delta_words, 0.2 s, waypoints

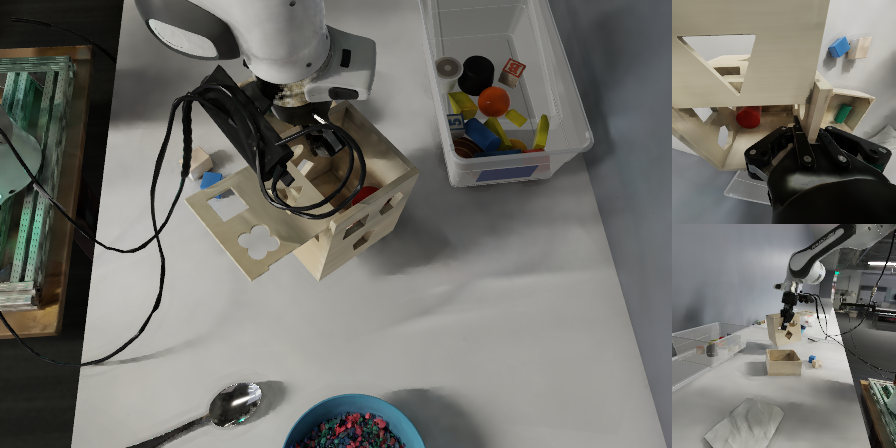R -30 695 470, 9 99 13, -63 -5 78, 11. Camera 842, 0 89 45, 100 0 0

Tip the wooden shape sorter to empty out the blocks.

R right 38 down 26 tipaway 5 cw 4 tipright 9 close 11
